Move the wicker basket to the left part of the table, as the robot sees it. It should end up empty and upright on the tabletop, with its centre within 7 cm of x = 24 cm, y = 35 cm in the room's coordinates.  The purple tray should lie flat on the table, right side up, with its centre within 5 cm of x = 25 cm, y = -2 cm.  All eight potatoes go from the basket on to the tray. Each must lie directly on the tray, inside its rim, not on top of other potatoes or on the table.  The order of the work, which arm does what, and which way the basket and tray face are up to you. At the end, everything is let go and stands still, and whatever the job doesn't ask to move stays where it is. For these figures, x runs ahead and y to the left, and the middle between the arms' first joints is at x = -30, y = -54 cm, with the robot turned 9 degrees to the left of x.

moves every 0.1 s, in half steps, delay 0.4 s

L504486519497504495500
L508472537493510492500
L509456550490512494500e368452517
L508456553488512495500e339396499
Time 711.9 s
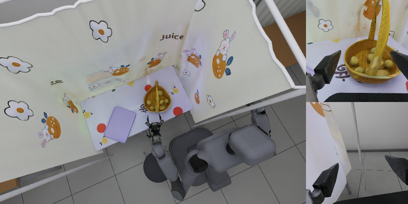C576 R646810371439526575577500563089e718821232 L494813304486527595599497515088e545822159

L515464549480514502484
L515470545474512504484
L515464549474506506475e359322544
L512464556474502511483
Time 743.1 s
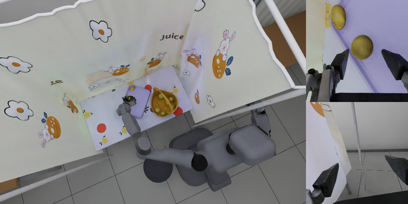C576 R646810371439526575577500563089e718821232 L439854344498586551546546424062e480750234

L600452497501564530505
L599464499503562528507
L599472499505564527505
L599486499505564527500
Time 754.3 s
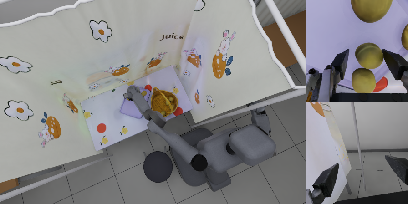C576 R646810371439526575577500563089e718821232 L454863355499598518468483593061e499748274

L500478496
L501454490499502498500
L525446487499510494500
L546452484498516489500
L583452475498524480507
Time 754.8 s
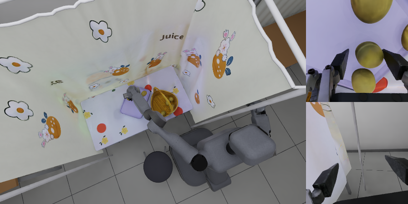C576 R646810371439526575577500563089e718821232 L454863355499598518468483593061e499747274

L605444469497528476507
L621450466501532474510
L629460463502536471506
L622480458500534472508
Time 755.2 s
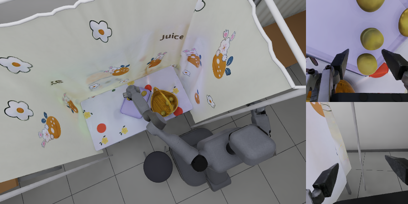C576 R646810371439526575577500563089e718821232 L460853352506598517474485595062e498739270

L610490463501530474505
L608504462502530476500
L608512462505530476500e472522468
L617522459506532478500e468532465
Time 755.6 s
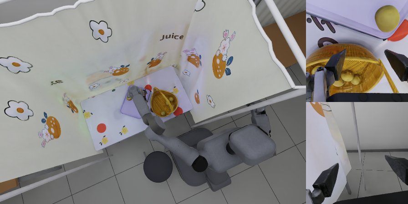C576 R646810371439526575577500563089e718821232 L483844345528595513494488599072e497730263

L628526457506532475500
L624528459507530480500
L607530460505528485500
L583522467503522489500e474548480
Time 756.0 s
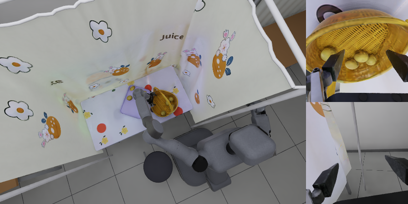C576 R646810371439526575577500563089e718821232 L504845337545589508513485598076e493731258

L567514479503518489500e477550481
L534506491503510494500
L514502496
hold
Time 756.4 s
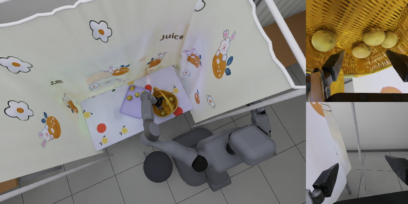C576 R646810371439526575577500563089e718821232 L523850330554584502529479593076e490735255

hold
hold
hold
L523524500501504497500
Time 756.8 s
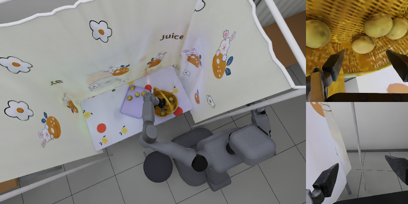C576 R646810371439526575577500563089e718821232 L531852327558581499535476591076e487742253

L545548501504510495500
L549556497502508496500e497550515
L543548498
L525526499499500498460
L508508498499502498460
L499498503500500500460e496512493
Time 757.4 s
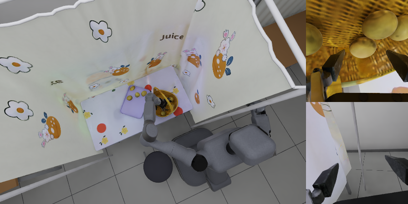C576 R646810371439526575577500563089e718821232 L536858327559580498538474589076e487746255

L497498502501500502460e495512491
L498500501500500500460
L502500499500500500460
hold
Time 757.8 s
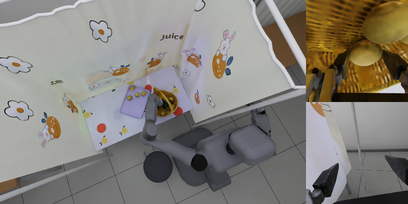C576 R646810371439526575577500563089e718821232 L540862327560580498539473588057e487750256

hold
hold
hold
L484478500500498500490
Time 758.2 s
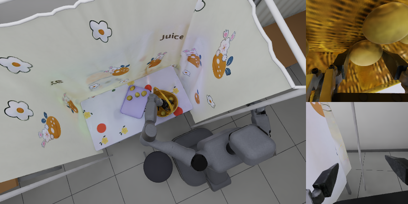C576 R646810371439526575577500563089e718821232 L540863327560580498539473588057e486751254

L467458499500494500490
L440438496500482500490
L426430488498474501490
L401428486498462501490e470488394
L392428490500454500490e474498385
L380442494502448499490
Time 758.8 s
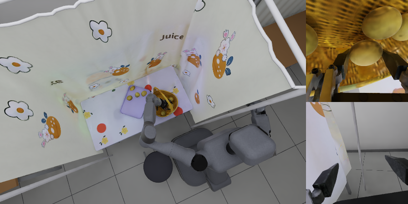C576 R646810371439526575577500563089e718821232 L536857327560580500535473590057e485749250

L376450499502446499490
L367472499499444498490
L359486502502442499490
L359504504502442499490
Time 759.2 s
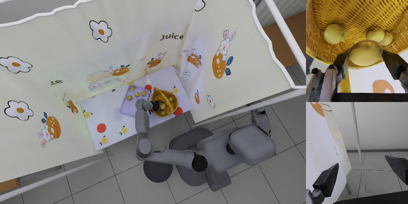C576 R646810371439526575577500563089e718821232 L515843325557580517508474596057e480746231

L359516504502442499490
L361532505502444499490
L364542501501446497490
L367554499499450498490
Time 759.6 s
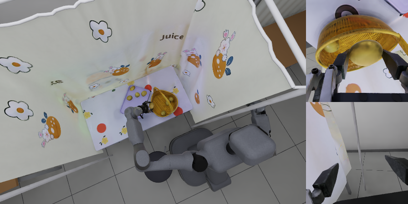C576 R646810371439526575577500563089e718821232 L488838326547579539469473591057e479747216

L366560498498452501490e497508527
L374566495497456502490e496510537
L381568491495458503490
L402560488494464501490
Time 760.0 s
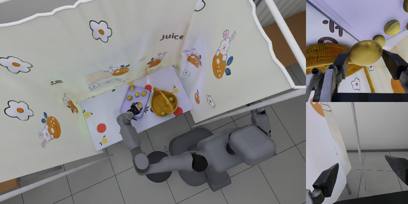C576 R646810371439526575577500563089e718821232 L464842328531578554439473574057e479750211

L423548487496472500490
L453536495497482502490
L476534495497490502490
L495522499498496501514
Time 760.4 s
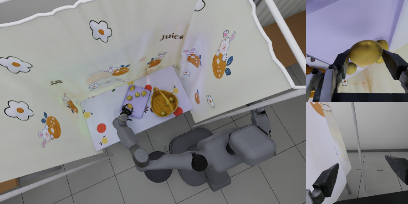C576 R646810371439526575577500563089e718821232 L439854328512578561418473551057e478753217

L496510498500498500514
L499502498500500500513
L499502498500500500505
hold
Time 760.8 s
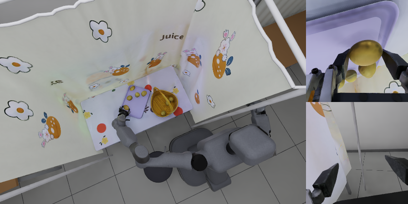C576 R646810371439526575577500563089e718821232 L429862327503580560412473539057e478756222

hold
hold
L501484486
L500464472
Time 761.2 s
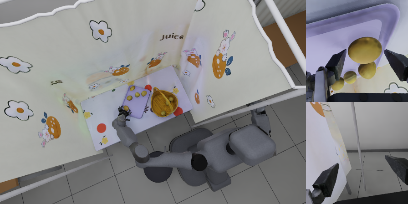C576 R646810371439526575577500563089e718821232 L428863327502580560412473539070e478756221

L528456477497492490500
L558456489494488482500
L601446498489486477500
L620436494483484475500
L640432501480490477495
L643438502476492479495
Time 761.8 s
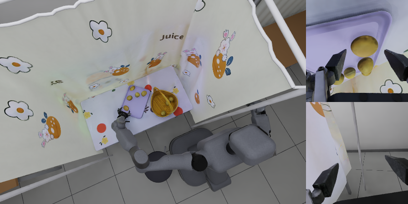C576 R646810371439526575577500563089e718821232 L430857322502581558409477535070e478753214

L646448500472494484494
L647458497468498489500e508434537
L647474497467502492500e528364588
L635490485464504494500
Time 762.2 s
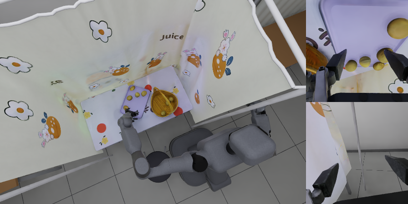C576 R646810371439526575577500563089e718821232 L452846319509588546403497525068e480748207

L619514469461502497500
L622530470460500496500e579392642
L613542468465498495500e572428630
L594550470472496496500
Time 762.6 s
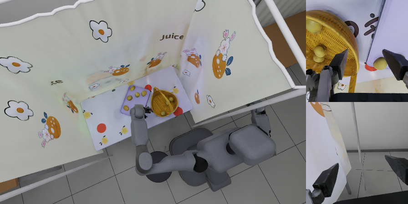C576 R646810371439526575577500563089e718821232 L482839320518595527403512521064e483732217

L569550471480494493500
L550542478486494492500e532494562
L522524487492496495500e526492540
L502510492
